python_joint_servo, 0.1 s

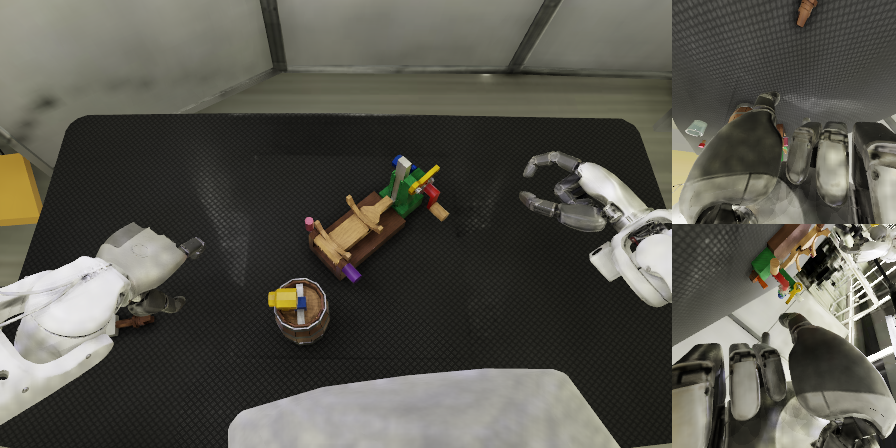R joints 71 -64 -4 80 -53 -13 16, 546 -247 146, 28 82 -49, -95 32 -2, 30, tips -41 -78 199, -37 -113 198, -18 -77 99, 1 -78 93, 19 -85 82. L joints 130 -75 -66 116 -109 4 -15, 401 291 112, 12 6 -99, 98 -19 11, 60, tips -55 64 200, -54 135 201, -21 74 101, -1 77 95, 18 83 84. Camera 176 52 786, 42 0 -91, 1 -100 0
right.servo_j([1.243, -1.115, -0.062, 1.390, -0.919, -0.219, 0.281])
right.gripper.move(0.030)
right.move_thumb(-0.041, -0.078, 0.199)
right.move_index(-0.037, -0.113, 0.198)
right.move_middle(-0.018, -0.077, 0.099)
right.move_ring(0.001, -0.078, 0.093)
right.move_little(0.019, -0.085, 0.082)
left.servo_j([2.275, -1.311, -1.151, 2.029, -1.906, 0.068, -0.257])
left.gripper.move(0.060)
left.move_thumb(-0.055, 0.064, 0.200)
left.move_index(-0.054, 0.135, 0.201)
left.move_middle(-0.021, 0.074, 0.101)
left.move_ring(-0.001, 0.077, 0.095)
left.move_little(0.018, 0.083, 0.084)

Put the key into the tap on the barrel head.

right.gripper.move(0.032)
right.move_index(-0.037, -0.112, 0.198)
left.servo_j([2.179, -1.415, -1.155, 1.996, -1.853, 0.123, -0.421])
left.gripper.move(0.063)
left.move_index(-0.054, 0.134, 0.201)
